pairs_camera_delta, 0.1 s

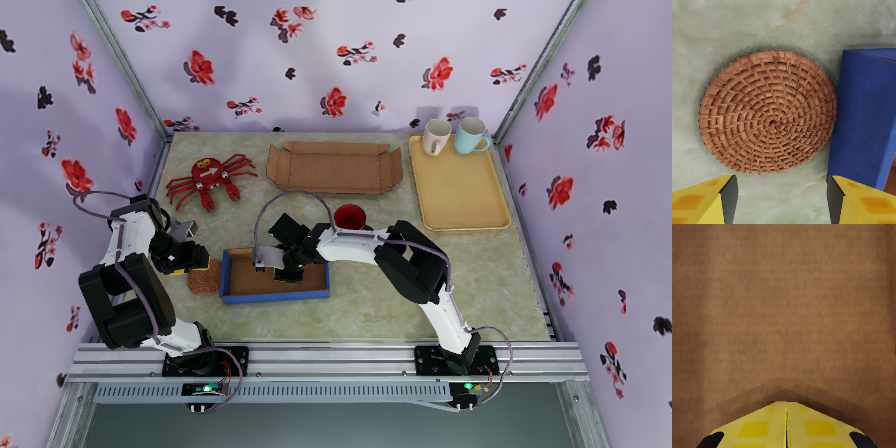R -157 135 1003, -54 45 71, -8 -87 49, 0. L -361 111 946, 25 48 84, 97 -19 -18, 46. Camera 949, 1 -51 -86

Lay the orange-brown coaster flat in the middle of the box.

R: position x=+3 y=+6 z=+4 rotation rx=-0.2 ry=+0.9 rz=-0.6 | L: position x=-2 y=-8 z=-9 rotation rx=+1.0 ry=+10.4 rz=-6.8 grip=-10
